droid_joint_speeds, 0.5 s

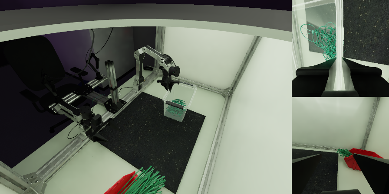R joints 1 1 0 -1 -1 -6, 243 -287 177, 100 3 -6, 4 -99 11, 88. L joints -12 93 83 -67 -5 73, 335 236 171, 23 3 -97, -97 -8 -24, 10. Camera 632 -569 820, -41 65 -64, 85 53 0

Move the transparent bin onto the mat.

[0.00, 0.00, 0.00, 0.00, 0.00, 0.00, 0.00, -0.39, -0.02, -0.02, -0.05, -0.11, -0.43, 1.00]
